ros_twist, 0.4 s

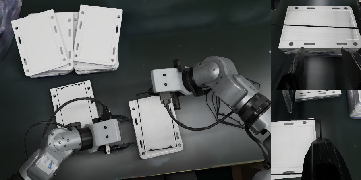R 277 -43 87, -8 71 -70, 100 9 -2, 1. L 188 22 68, 12 -83 -55, -99 -15 2, 51. Camera 159 5 869, 16 -1 -99, -6 -100 0

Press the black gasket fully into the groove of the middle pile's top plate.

right_twist: {linear: {x: -0.017, y: 0.016, z: -0.042}, angular: {x: 0.00, y: -0.02, z: 0.05}}
right_gripper: {position: 0.000}
left_twist: {linear: {x: 0.000, y: 0.000, z: 0.000}, angular: {x: 0.00, y: 0.00, z: 0.00}}
left_gripper: {position: 0.050}
